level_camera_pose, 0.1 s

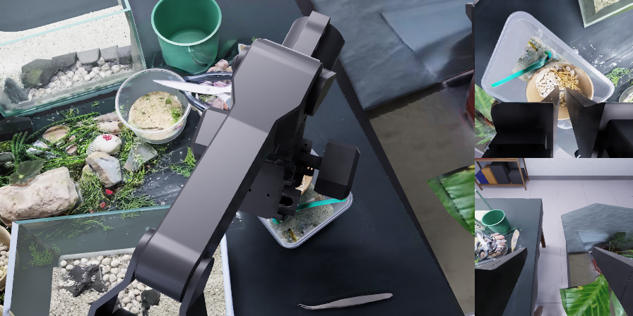R 286 437 388, -26 64 73, 94 0 34, 86. L 46 631 277, 4 100 8, -95 1 31, 6. Camera 718, 0 91 43, 100 0 0
R571609347474564573594500534086 L511658319504600508405501531006

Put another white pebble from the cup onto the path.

L511655319504599510405501531004
